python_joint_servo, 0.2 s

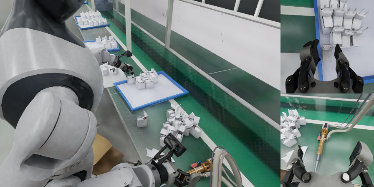R joints -127 -78 97 -135 -79 -5 16, 350 -244 191, 94 14 -29, 16 -99 2, 121. L joints 78 -49 -114 -58 50 -40 -36, 451 619 105, 77 -9 -63, -2 -99 12, 36. Camera 52 -552 768, 30 76 -57, 93 -37 0
right.servo_j([-2.223, -1.360, 1.686, -2.355, -1.384, -0.083, 0.275])
right.gripper.move(0.121)
left.servo_j([1.359, -0.852, -1.991, -1.010, 0.869, -0.703, -0.630])
left.gripper.move(0.036)

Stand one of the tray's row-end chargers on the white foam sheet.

left.servo_j([1.475, -0.871, -2.035, -1.144, 0.903, -0.655, -0.610])
left.gripper.move(0.047)
